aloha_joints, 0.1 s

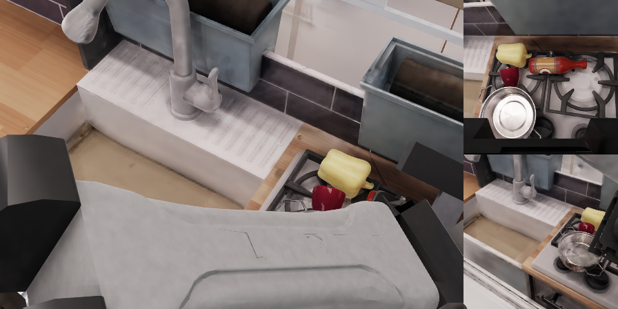R joints -39 84 50 -34 -33 -35, 267 -122 237, 59 23 -77, 12 -97 -20, 36. Camera 5 -127 775, 50 30 -81, 52 -85 0
[-0.675, 1.473, 0.879, -0.585, -0.579, -0.609, 0.49]

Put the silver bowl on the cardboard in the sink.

[-0.681, 1.460, 0.894, -0.572, -0.604, -0.627, 0.51]
